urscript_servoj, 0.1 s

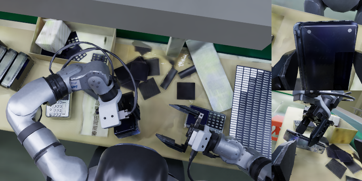R joints -38 -82 85 -17 33 -58 5, 173 -55 132, 25 97 -1, 94 -24 25, 79. L joints -77 64 -82 -4 -25 -38 -70, 164 52 68, -49 -47 -73, -37 88 -31, 70. Camera 94 12 935, 18 3 -98, 16 -99 0
servoj([-0.6689, -1.4273, 1.4886, -0.3019, 0.5758, -1.0054, 0.0838]) # right
rq_move(3) # right
servoj([-1.3458, 1.1225, -1.4375, -0.0657, -0.4311, -0.6651, -1.2150]) # left
rq_move(31) # left

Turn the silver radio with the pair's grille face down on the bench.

rq_move(0) # right
servoj([-1.4132, 1.0993, -1.4472, -0.2121, -0.2795, -0.5018, -1.2301]) # left
rq_move(71) # left
